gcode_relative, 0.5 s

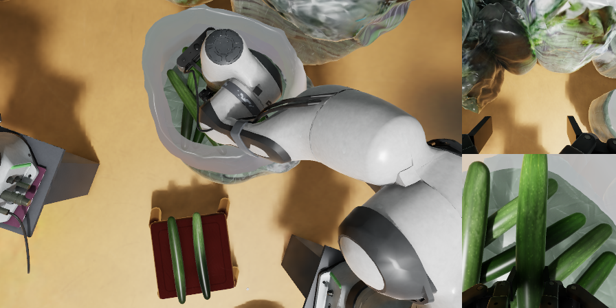R 381 38 465, 2 0 -100, 91 -41 2, 32. L 350 536 888, 46 2 -89, 2 -100 -2, 88. Camera 169 -14 1431, 5 -4 -100, 35 -94 6

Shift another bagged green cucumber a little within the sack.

T1 G91 G1 X-6.3 Y2.5 Z-21.7 A0.4 B0.1 C-2.4 S0.2
